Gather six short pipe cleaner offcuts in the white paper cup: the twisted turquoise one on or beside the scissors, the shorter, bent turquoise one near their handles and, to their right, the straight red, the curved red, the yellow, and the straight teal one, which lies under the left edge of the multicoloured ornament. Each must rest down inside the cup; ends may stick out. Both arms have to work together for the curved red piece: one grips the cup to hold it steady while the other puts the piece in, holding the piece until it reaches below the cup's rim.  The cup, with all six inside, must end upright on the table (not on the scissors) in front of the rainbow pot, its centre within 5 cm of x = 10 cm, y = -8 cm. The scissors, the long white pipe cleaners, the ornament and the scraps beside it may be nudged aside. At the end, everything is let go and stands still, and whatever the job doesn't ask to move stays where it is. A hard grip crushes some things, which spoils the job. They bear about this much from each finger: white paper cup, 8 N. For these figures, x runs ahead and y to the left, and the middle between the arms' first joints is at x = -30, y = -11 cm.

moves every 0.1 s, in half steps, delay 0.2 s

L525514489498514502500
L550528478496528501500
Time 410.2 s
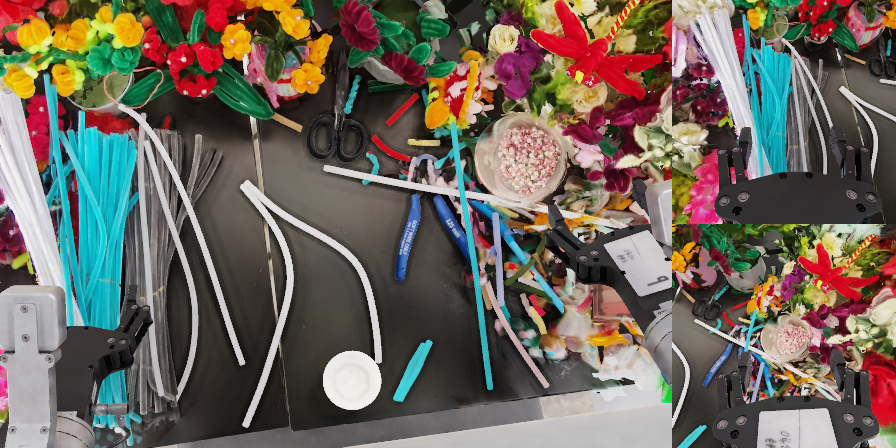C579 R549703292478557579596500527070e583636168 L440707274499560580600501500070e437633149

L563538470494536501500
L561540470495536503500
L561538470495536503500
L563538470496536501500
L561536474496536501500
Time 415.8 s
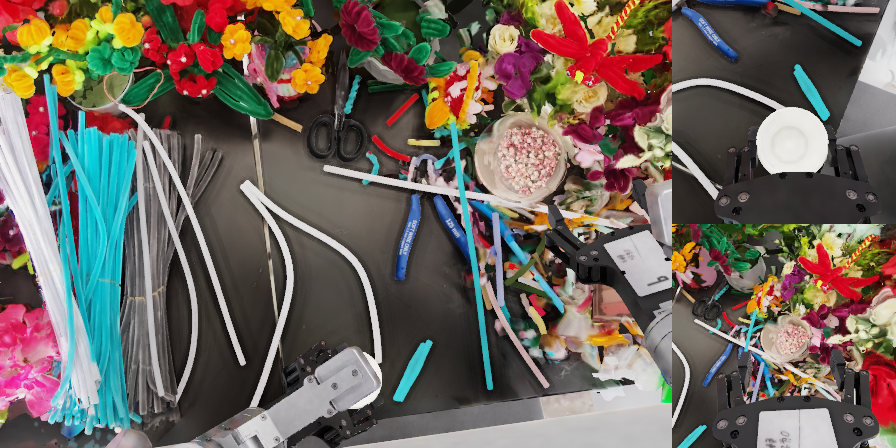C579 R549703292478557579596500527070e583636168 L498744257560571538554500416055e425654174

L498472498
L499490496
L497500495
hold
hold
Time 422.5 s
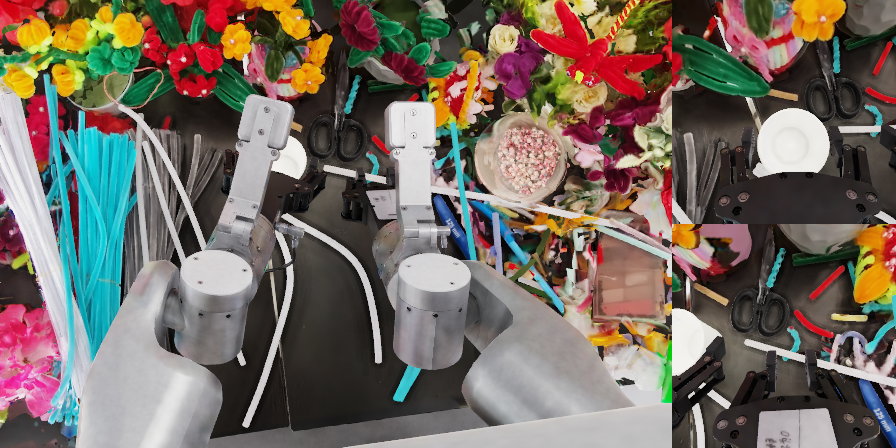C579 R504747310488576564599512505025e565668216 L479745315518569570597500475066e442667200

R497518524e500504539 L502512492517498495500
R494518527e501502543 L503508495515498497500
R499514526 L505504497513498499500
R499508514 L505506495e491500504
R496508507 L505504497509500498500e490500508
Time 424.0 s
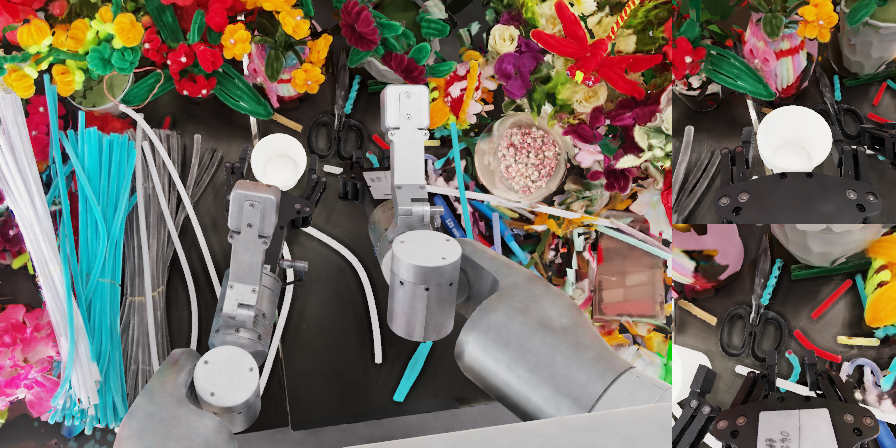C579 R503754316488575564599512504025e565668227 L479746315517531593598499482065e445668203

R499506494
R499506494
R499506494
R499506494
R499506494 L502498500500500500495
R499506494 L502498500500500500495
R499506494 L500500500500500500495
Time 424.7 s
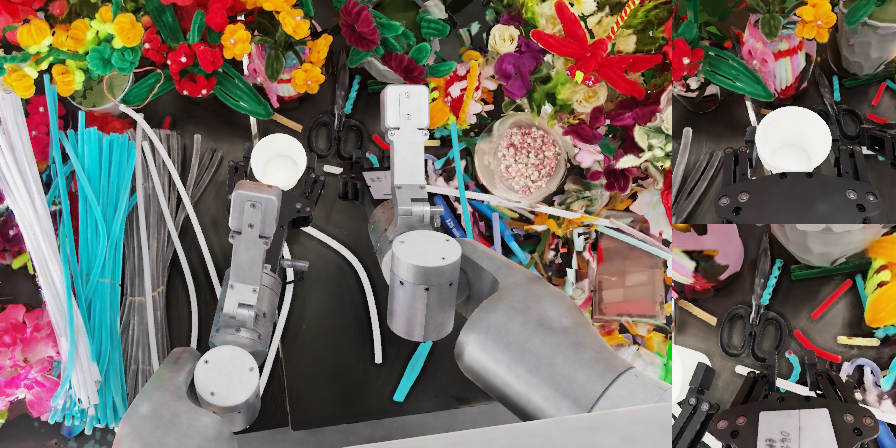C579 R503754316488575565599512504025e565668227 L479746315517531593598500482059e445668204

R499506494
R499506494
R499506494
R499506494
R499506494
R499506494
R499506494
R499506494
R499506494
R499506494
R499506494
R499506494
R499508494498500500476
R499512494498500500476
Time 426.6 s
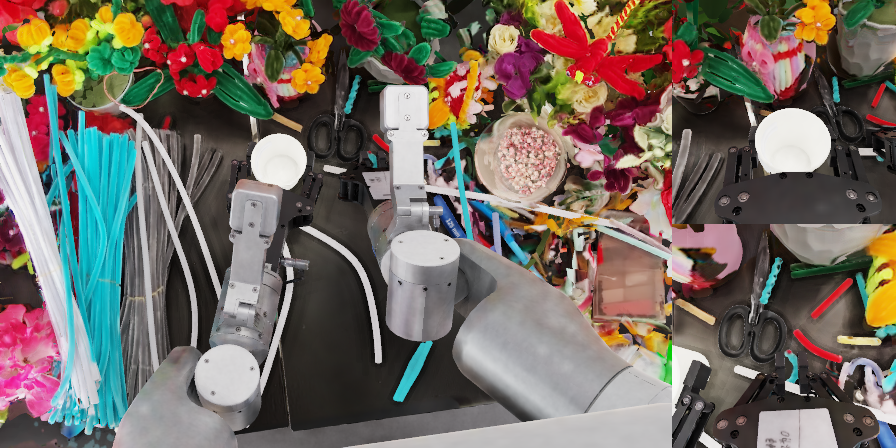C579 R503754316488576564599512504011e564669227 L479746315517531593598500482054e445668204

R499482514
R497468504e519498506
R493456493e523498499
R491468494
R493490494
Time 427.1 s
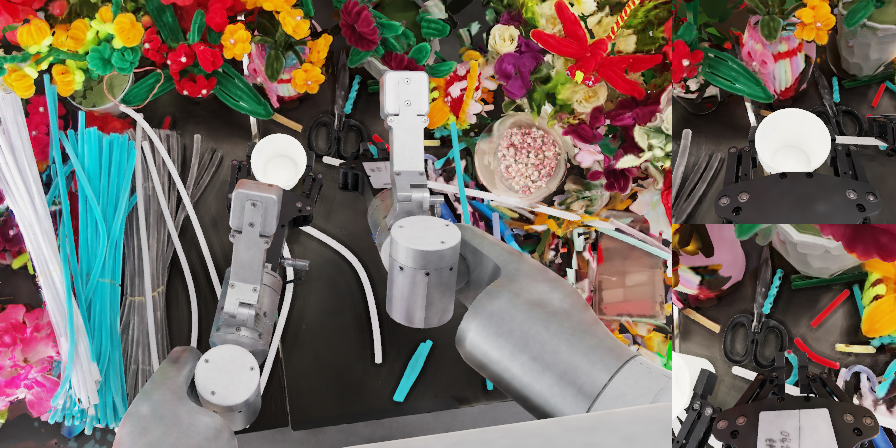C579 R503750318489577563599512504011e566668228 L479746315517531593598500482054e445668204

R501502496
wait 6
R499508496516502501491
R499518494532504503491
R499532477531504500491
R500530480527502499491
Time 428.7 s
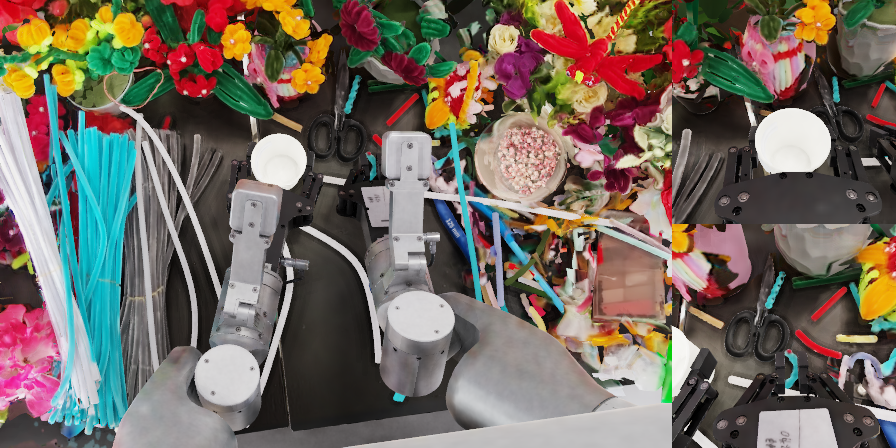C579 R503753315489559580599512504011e563669225 L479746315517531593598500482054e445668204

R503496525
R503494523
R500492518
R500484510
R499474504
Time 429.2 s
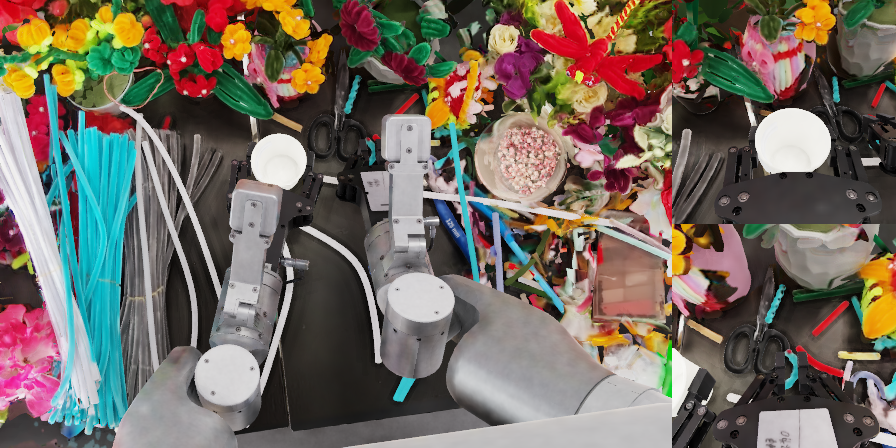C579 R503752320489559580599513504011e564668229 L479746315517531593598500482054e445668204

R498470498
R500470492
R499480494
R498494498e509498506
Re504498509
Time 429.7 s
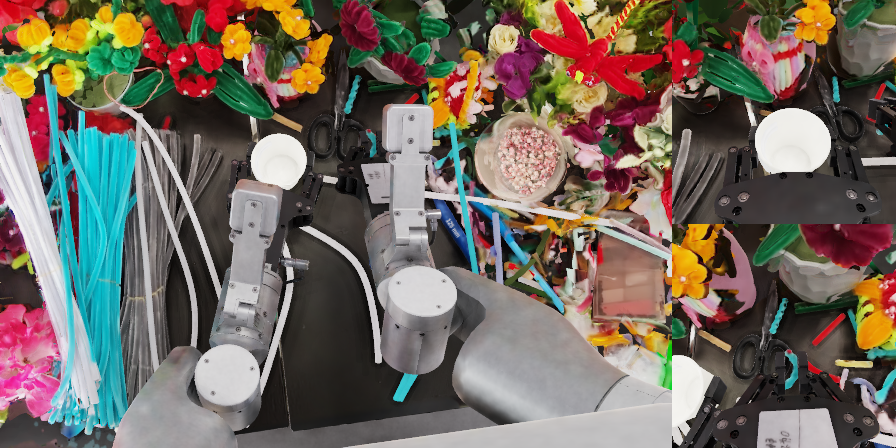C579 R503746320489558580599513504011e567668228 L479746315517531593598500482054e445668204

R499498504
hold
hold
R488492500493488496491
R472482496482476496491
R461470500482472498491
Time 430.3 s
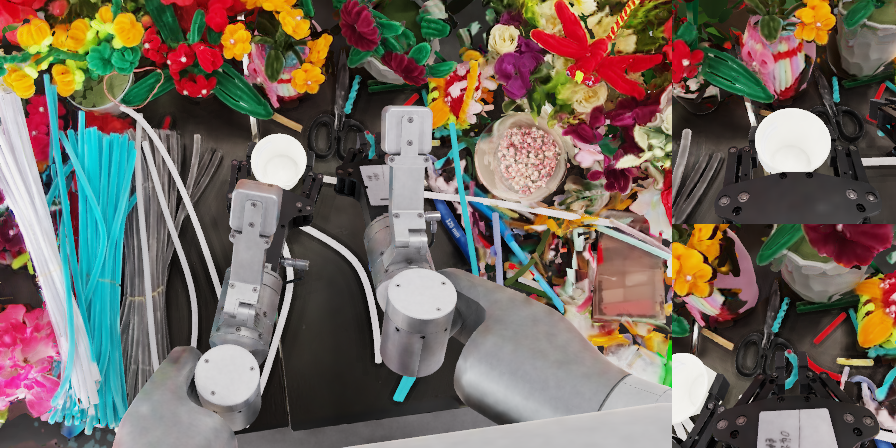C579 R502746319488560579599512506010e568668229 L479746315517531593598500482054e445668204

R459470500482472498491
R460474498482470498491
R461472500482470498491
R467472501482472498491
R467472501482472498491
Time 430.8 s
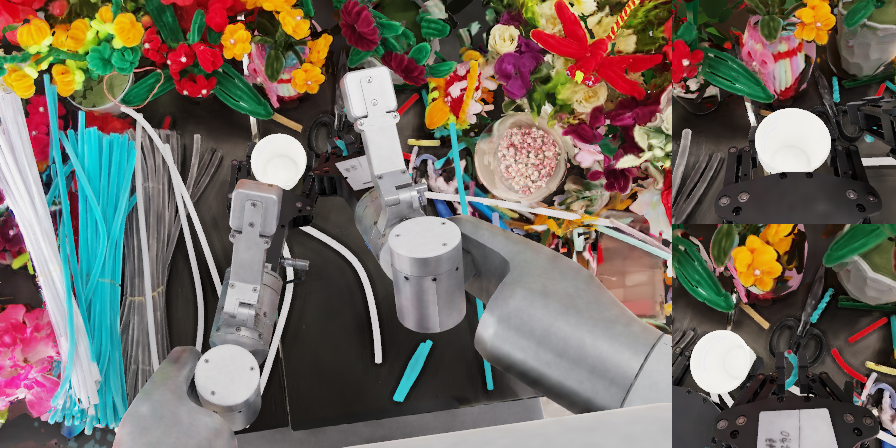C579 R494742317473574562595512528010e574666235 L479746315517531593598500482054e445668204

R471476502482472498491
R471476504482472498491
R473480505482472498491
R475484503482472496491
R461492500484476497491
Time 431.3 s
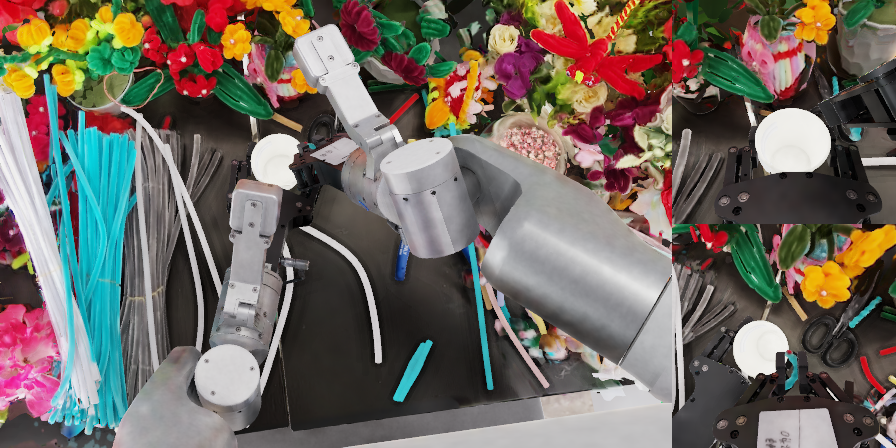C579 R486738315462584538586517549010e574664246 L479746315517531593598500482054e445668204

R441496498488482498491
R452514496494490501491e457498520
R474530497
R496540497
R497538495
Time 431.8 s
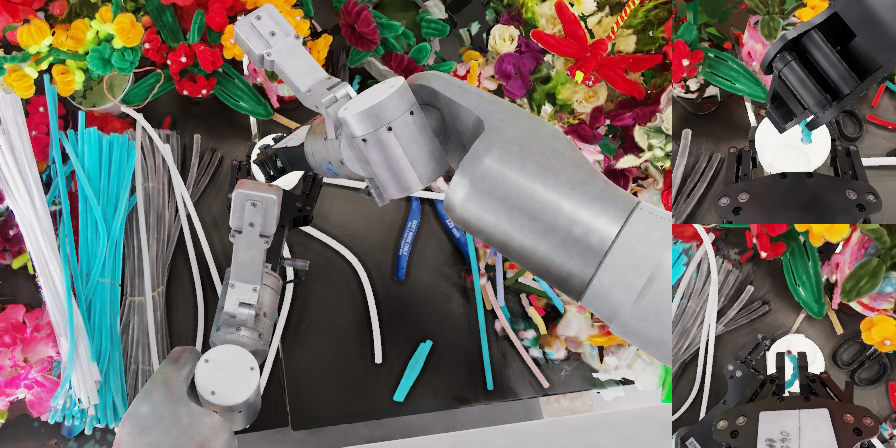C579 R477738315458588524577521560010e568661255 L479746315517531593598500482054e445668204

R496526497
R496518497
R496508499500500500514
R494502499500500500507
R495500497500500500505
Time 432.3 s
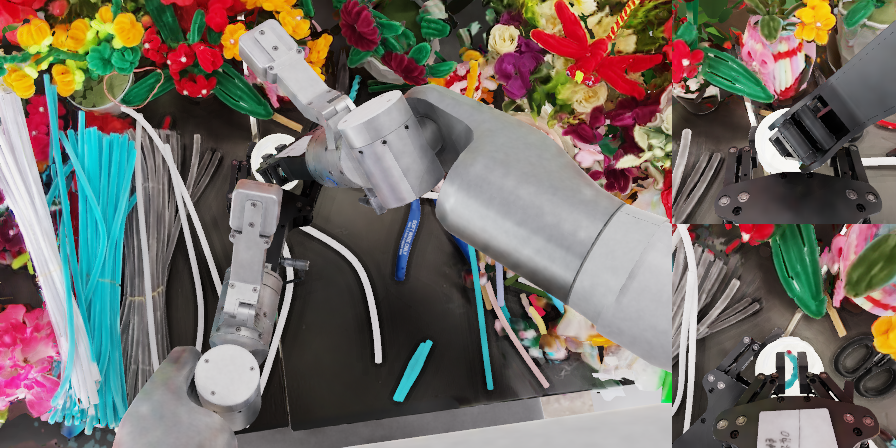C579 R477745315459588523578521559011e565661256 L479746315517531593598500482054e445668204

R497502495
R497502495
R497502495
R497480495
R497458495
R502442500
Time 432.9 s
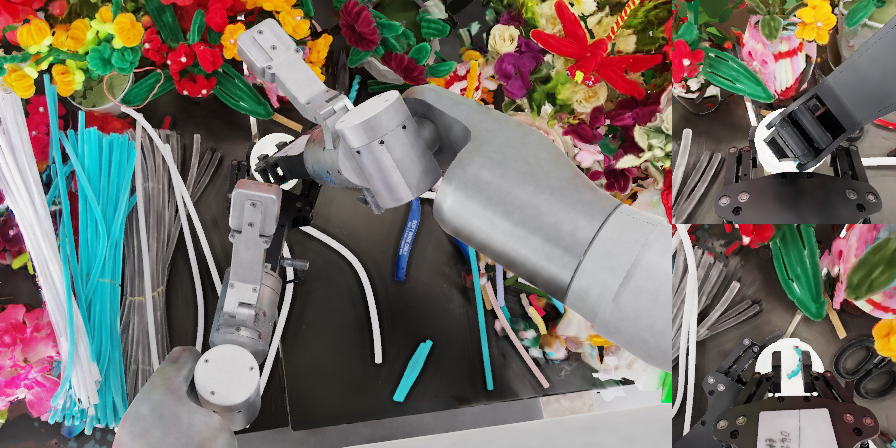C579 R477745315459588524578520559017e565661256 L479746315517531593598500482054e445668204

R511442504
R509466504500500502506
R502488502500500502506
hold
hold
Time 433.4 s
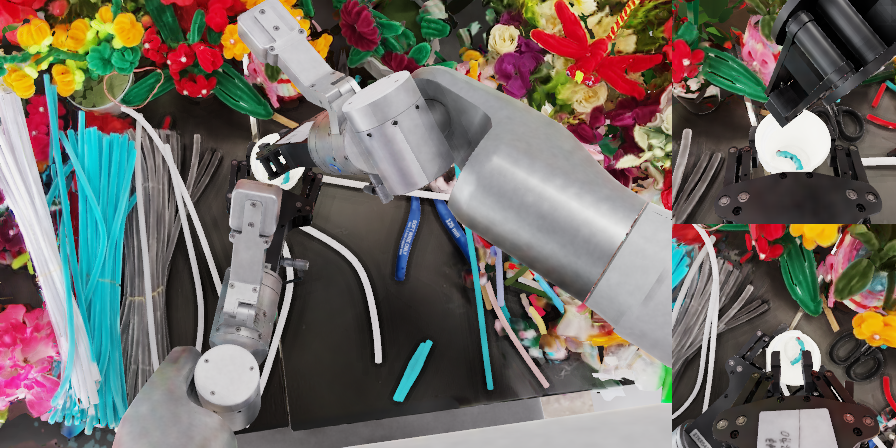C579 R478735315459588523578521559020e569661254 L479746315517531593598500482054e445668204

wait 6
R502500502502500500500e501502496
R502502509505504503500e503506486
R507506516509510508500e504512472
R516510522512512511500e507516458
R525514526516514513500e507518446
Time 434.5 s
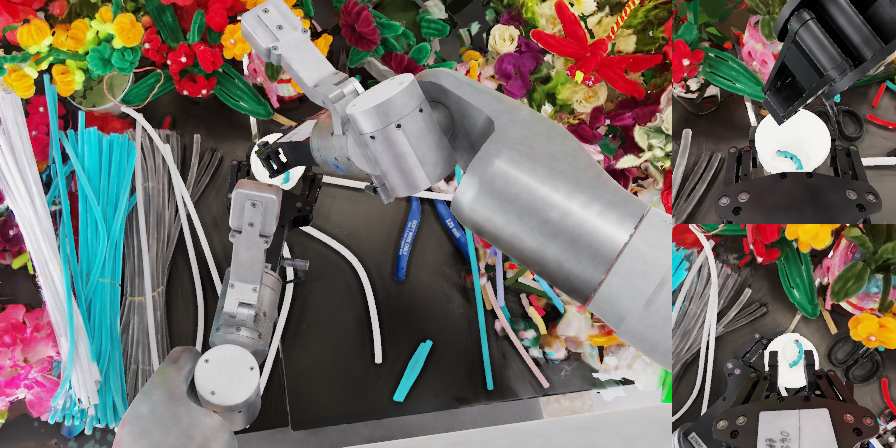C579 R478735316457586526578521558022e569662252 L479746315517531593598500482054e445668204

R536518526520514512500e509518438
R549524520520514510500e510518431
R561526512521512508500e511514425
R571528504524508505500e510512420
R575530491523502499500e510506420
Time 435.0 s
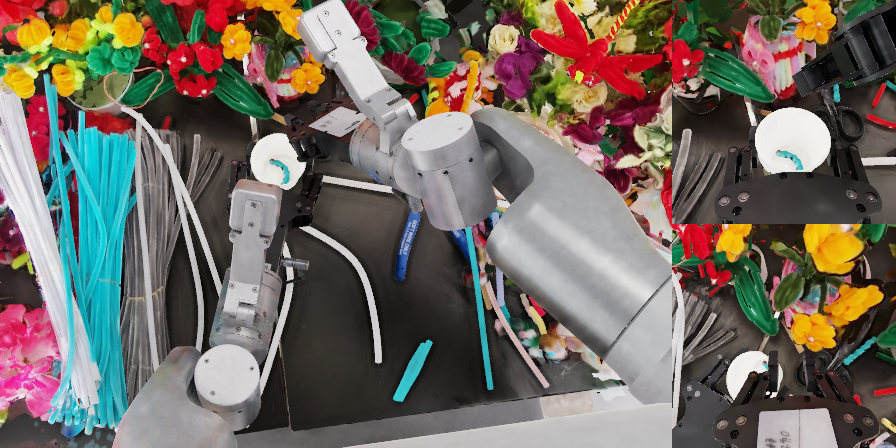C579 R486738324453575546582519554022e571666239 L479746315517531593598500482054e445668204

R576532477519500496500e509502424
R570530469518496493500e510498431
R563530462514492493500e509496438
R555526462512492492500e507494448
R543522468507494493500e504496460
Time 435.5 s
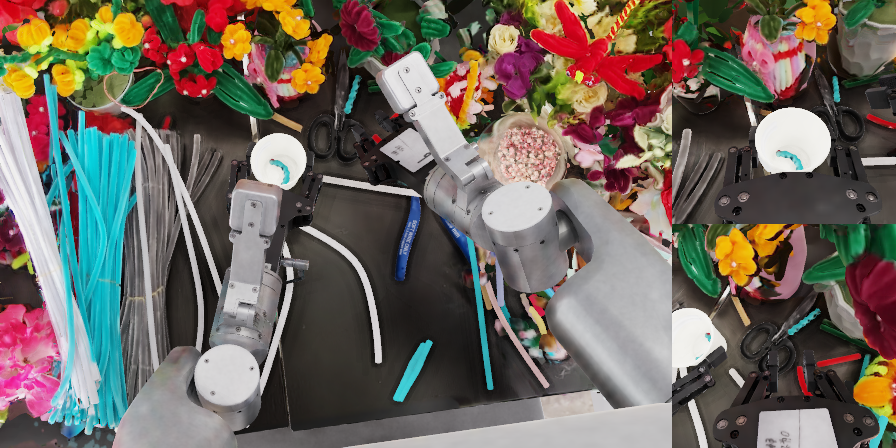C579 R504744321453566559582506557022e574667222 L479746315517531593598500482054e445668204

R525514477503496495500e503496476
R510506492e500498490
hold
hold
hold
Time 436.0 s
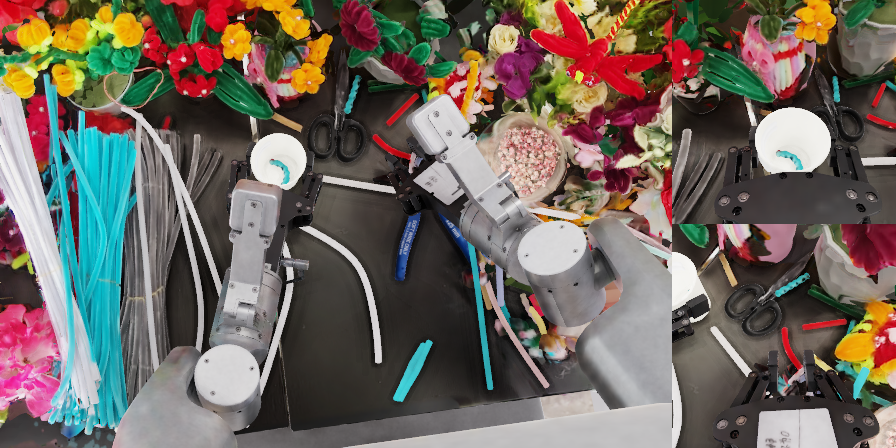C579 R511748316454565561579500561022e574667215 L479746315517531593598500482054e445668204

hold
R487514516
R475530534
R475530532
R484526519
R497520505
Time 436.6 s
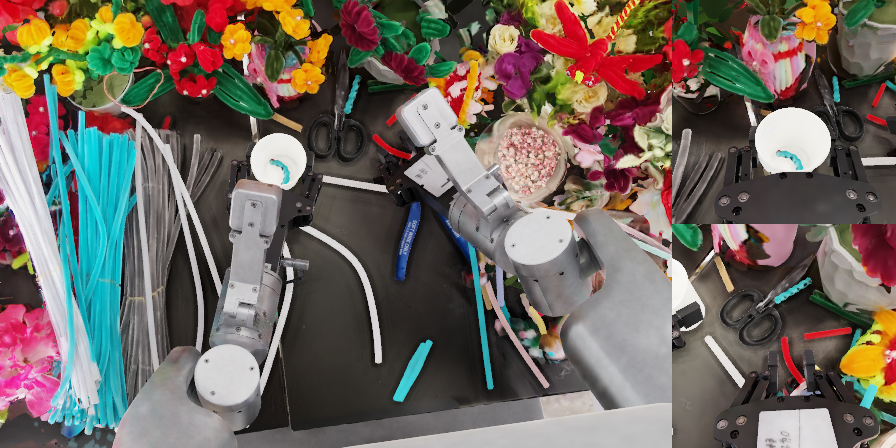C579 R508751319454565561579500561022e571667218 L479746315517531593598500482054e445668204

R502514498
R502508498500500500478
R502508498500500500478e510498510
R500506498500500500488e511498508
R503506496498500498490
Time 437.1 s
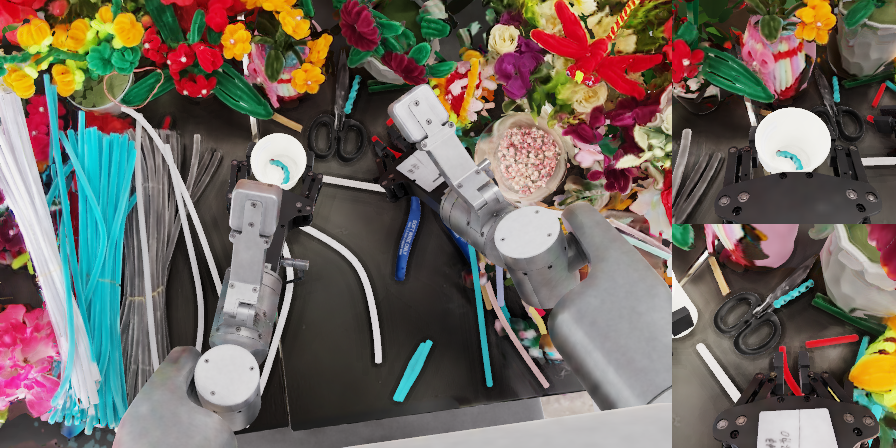C579 R507754321453564561579500561012e569668222 L479746315517531593598500482054e445668204

R499502506498500498490
R493498513498500498490
R491492513
R490484510
R494466501
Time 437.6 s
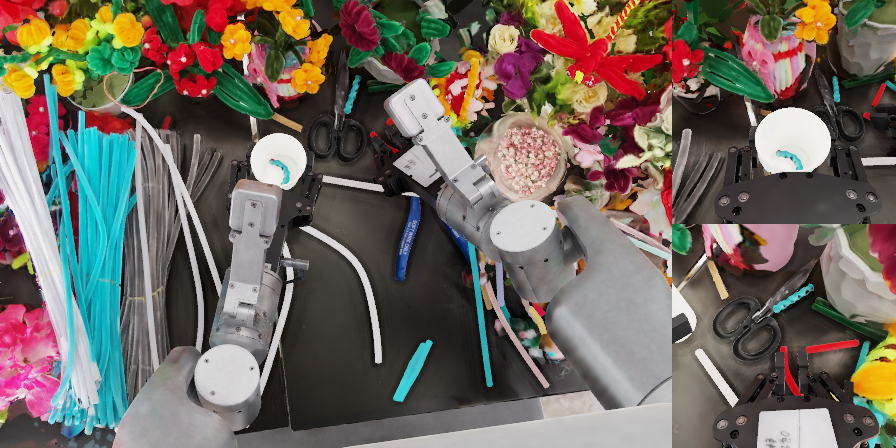C579 R506754322454565560579500561011e570668223 L479746315517531593598500482054e445668204

R497454493
R502470490
R503488496
hold
hold
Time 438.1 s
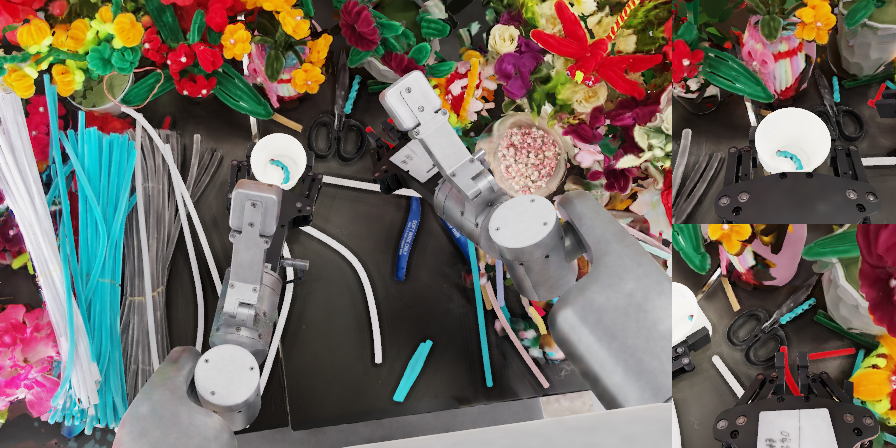C579 R505748321453565560579500561011e571668221 L479746315517531593598500482054e445668204

hold
hold
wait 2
R475480493489490496490
R449458488477480491490
R431438496477474493491
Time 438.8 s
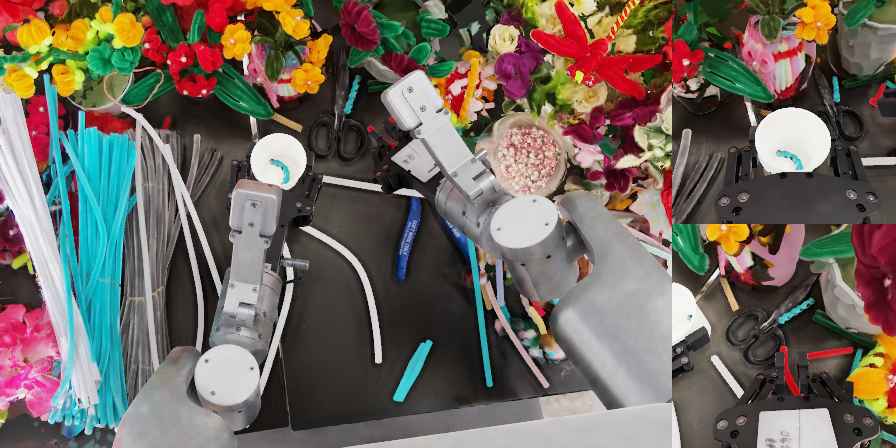C579 R505748321454567558579500562011e571668222 L479746315517531593598500482054e445668204

R433442498477474493491
R439454498477476491491
R441462498477476491491
R444472497477474491491
R449482500475474491491
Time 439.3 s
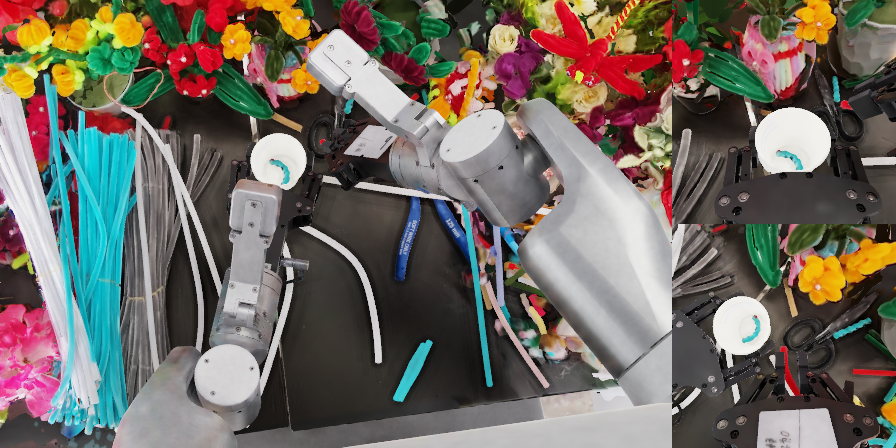C579 R491738316451582530565511575011e570667234 L479746315517531593598500482054e445668204

R443492499481482492491
R435496497489488496491
R451518492494494499491
R478534499
R498544500e493494513
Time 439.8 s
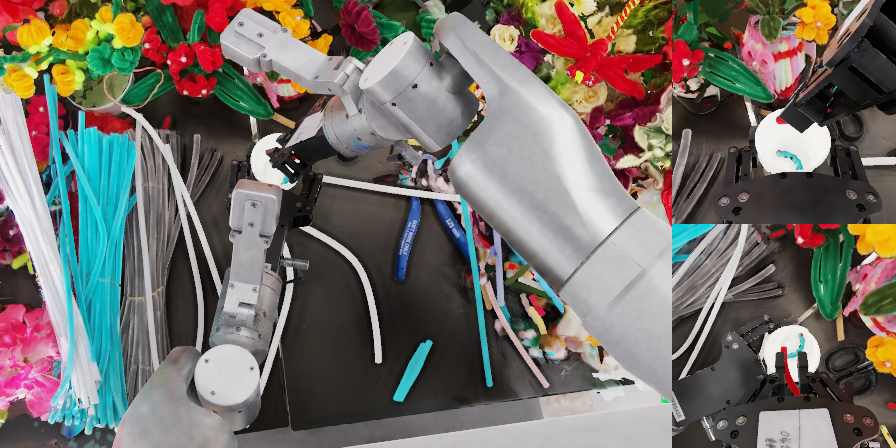C579 R478736314453588508553521582011e561664251 L479746315517531593598500482054e445668204

R498540500e497494516
R504530503
R504520503
R498506502500498500514
R498504500500498500507
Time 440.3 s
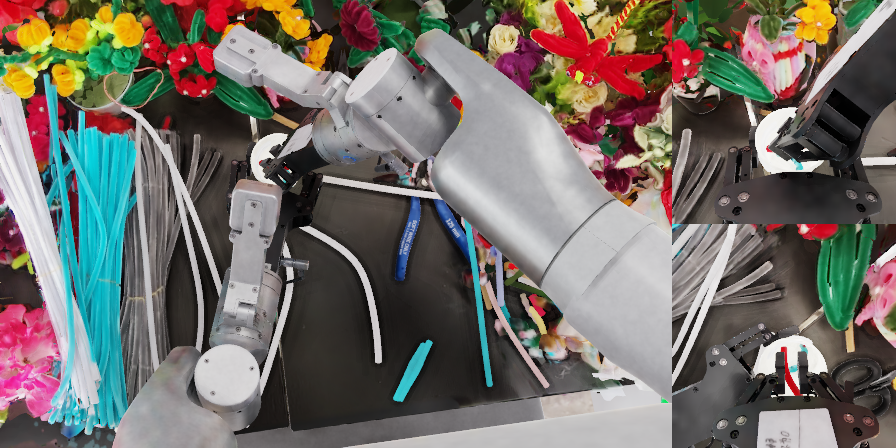C579 R476745314453588508553521582011e559663253 L479746315517531593598500482054e445668204

R498504498500500500505
R501506494
R499504494
R499502494
R499480494
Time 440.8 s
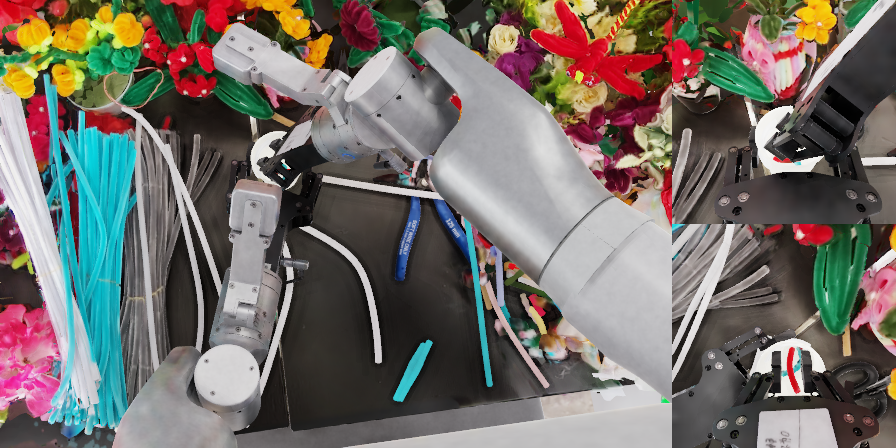C579 R476745315453588509553520582017e559662254 L479746315517531593598500482054e445668204

R499460496
R504444503
R509442506
R507464506500500500505
R501486504500500500505e510496510
